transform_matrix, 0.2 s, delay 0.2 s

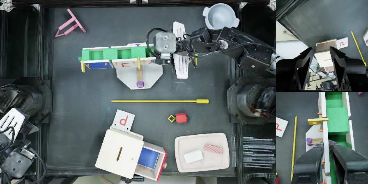R 131 -49 260, -4 70 -71, 100 5 0, 7. L -98 307 294, -15 -21 -97, 84 -55 -1, 32. Camera 4 -9 862, 4 1 -100, 0 -100 -1
right matrix: -0.030 0.999 -0.036 0.131 0.712 0.046 0.701 -0.049 0.702 -0.004 -0.712 0.260; gripper: 0.007
left matrix: 0.526 0.837 -0.150 -0.098 0.810 -0.547 -0.212 0.307 -0.259 -0.010 -0.966 0.294; gripper: 0.032

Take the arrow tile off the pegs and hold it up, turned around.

right matrix: -0.039 0.998 -0.041 0.131 0.706 0.057 0.706 -0.048 0.707 -0.001 -0.707 0.261; gripper: 0.032
